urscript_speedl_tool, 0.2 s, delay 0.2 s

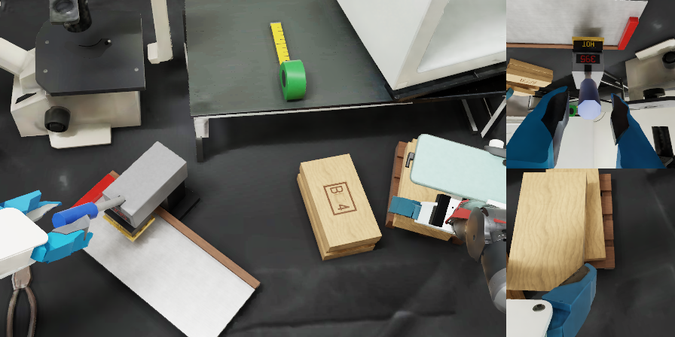R 338 823 413, 14 83 53, 96 1 -26, 94. L -215 714 346, 43 67 61, -82 0 58, 40. Camera 918, 5 85 52, 100 -6 0

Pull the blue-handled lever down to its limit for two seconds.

speedl(in_tool([-0.096, -0.177, -0.099, 0.44, -0.02, -0.67]), a=5) # right
rq_move(104) # right
speedl(in_tool([0.000, 0.000, 0.000, 0.00, 0.00, 0.00]), a=5) # left
rq_move(171) # left
